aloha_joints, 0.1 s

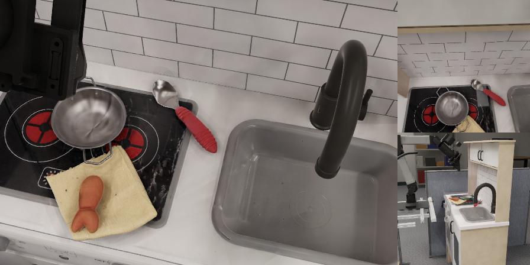R joints -1 72 73 -42 1 1, 336 -7 307, 74 -3 -67, -4 -100 0, 73. Camera 98 -205 632, 52 12 -85, 23 -97 0
[-0.019, 1.259, 1.268, -0.739, 0.013, 0.018, 0.99]

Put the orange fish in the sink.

[-0.030, 1.265, 1.247, -0.759, 0.003, 0.010, 0.71]
